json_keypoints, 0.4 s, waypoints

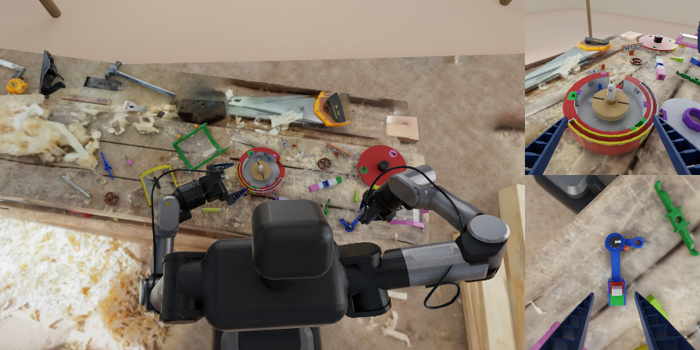R 210 -364 64, -15 18 -97, 78 63 -1, 49. L 355 93 97, 44 -84 -32, -87 -49 6, 101. Camera -14 33 1271, 30 -2 -95, -5 -100 1
{"right": {"points": [228.8, -385.9, 180.1, 183.4, -385.8, 63.8, 237.2, -342.5, 63.4]}, "left": {"points": [301.5, 193.6, 135.4, 302.2, 63.7, 101.0, 407.5, 122.7, 93.2]}}

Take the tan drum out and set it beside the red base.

{"right": {"points": [228.8, -385.8, 180.1, 183.6, -385.6, 63.8, 237.1, -342.5, 63.4]}, "left": {"points": [351.8, 151.7, 151.2, 325.0, 34.4, 91.3, 440.6, 70.2, 91.7]}}
